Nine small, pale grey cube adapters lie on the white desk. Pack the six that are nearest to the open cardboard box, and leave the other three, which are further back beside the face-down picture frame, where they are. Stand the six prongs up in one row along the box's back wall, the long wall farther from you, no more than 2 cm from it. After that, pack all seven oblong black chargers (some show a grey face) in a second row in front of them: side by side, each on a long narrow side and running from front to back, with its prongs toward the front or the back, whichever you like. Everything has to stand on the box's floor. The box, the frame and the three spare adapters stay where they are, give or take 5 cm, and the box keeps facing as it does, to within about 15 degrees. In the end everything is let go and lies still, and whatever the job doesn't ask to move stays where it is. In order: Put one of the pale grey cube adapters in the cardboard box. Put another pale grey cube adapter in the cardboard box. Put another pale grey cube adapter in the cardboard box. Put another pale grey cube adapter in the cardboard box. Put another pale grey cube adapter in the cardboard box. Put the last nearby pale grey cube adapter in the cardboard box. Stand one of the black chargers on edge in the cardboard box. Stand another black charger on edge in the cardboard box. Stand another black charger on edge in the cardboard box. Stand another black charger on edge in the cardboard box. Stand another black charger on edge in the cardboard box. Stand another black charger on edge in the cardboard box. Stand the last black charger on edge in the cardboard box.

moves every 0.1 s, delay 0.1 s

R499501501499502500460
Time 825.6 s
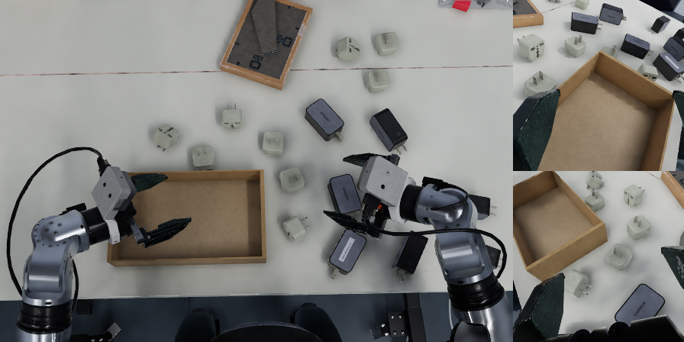C572 R529696308422553534536495593082e573688251 L469698306584532544552476418082e430693243

R498503501499504500460
R495507502498509499464
R493510503497513498483
R491514504495518497493
R490516504494520497500
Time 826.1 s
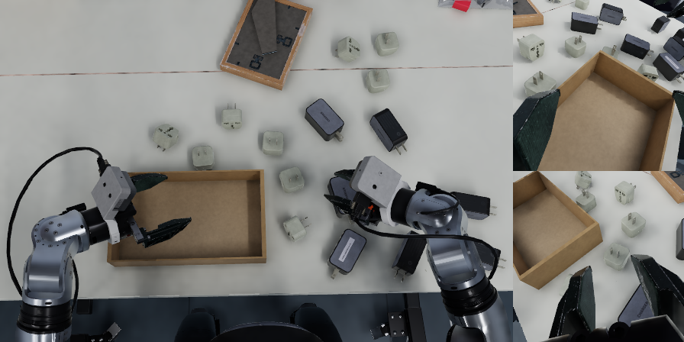C572 R527698309427555541547497588033e572690251 L469698306584532544552476418082e430693243

R489517504493521497500
R489517504493521496500
R489519503492522496500
R490520502492522496500
R491520502492521495500
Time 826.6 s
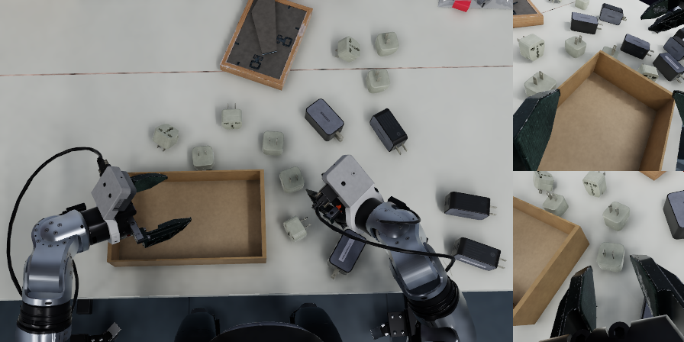C572 R521704311445562556573502569032e563696255 L469698306584532544552476418082e430693243

R494518503494520495500
R497513502496514495500
R496511500496511496500
R493509499495508497500
R489508498495508500500
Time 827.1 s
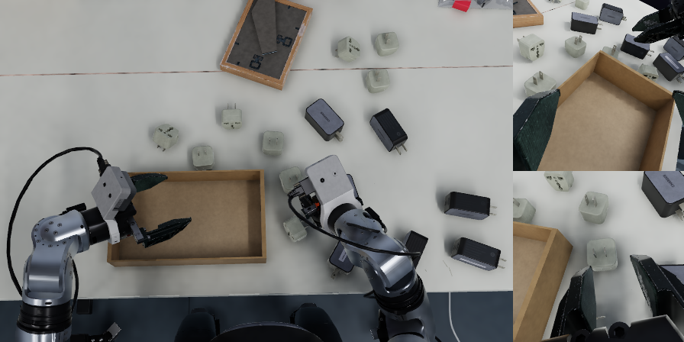C572 R520710313466569564588501547032e552701258 L469698306584532544552476418082e430693243

R490508499496507500500
R491507499497507499500
R492506500498507498500
R491505499498505499500
R492503499
